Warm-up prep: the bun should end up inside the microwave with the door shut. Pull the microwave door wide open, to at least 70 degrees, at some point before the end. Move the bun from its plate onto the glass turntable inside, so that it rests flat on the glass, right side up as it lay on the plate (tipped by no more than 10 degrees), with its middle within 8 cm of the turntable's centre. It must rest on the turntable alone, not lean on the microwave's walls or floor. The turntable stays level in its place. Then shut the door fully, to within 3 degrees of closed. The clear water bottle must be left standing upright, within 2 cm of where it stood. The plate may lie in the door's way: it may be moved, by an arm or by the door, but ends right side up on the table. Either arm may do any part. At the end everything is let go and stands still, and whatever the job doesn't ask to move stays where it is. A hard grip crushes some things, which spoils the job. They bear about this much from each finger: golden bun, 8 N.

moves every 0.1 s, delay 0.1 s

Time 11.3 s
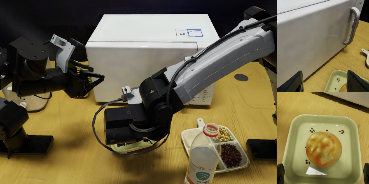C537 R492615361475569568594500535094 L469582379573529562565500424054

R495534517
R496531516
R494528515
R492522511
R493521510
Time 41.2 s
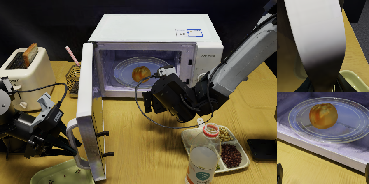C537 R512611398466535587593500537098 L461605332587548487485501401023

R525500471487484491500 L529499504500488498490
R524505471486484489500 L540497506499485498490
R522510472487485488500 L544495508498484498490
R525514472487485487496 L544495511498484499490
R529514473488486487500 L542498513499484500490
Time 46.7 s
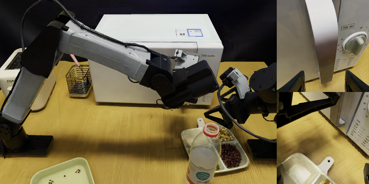C537 R550608373436555553564501577094 L533600392532543584593502464049

L494496486497503502500
L494498489497503503500
L495498490497503502500
L496497490497503502500
L496497490497503502500
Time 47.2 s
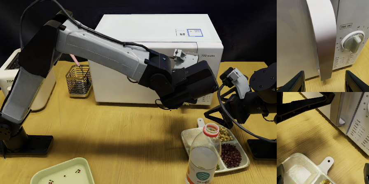C537 R550608373436555553564501577094 L533600390532543584593502464049

L497498491497503501500
L498500492497502501500
L499503495497502501500
L500506498
L501505499
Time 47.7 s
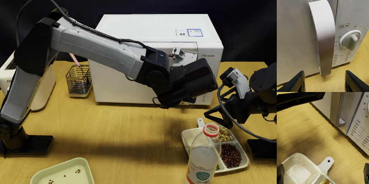C537 R550608373436555553564501577094 L532598388533545583592502462049

L500504500
L500502501
hold
hold
hold
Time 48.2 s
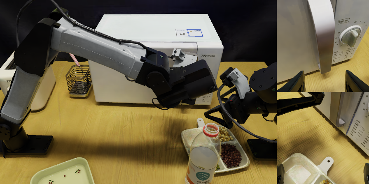C537 R550608373436555554564501577094 L532599388534546582592502461049

hold
hold
hold
hold
hold
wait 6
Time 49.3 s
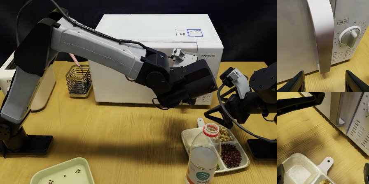C537 R550608373436555554564501577094 L532599388534546582592502461049

done
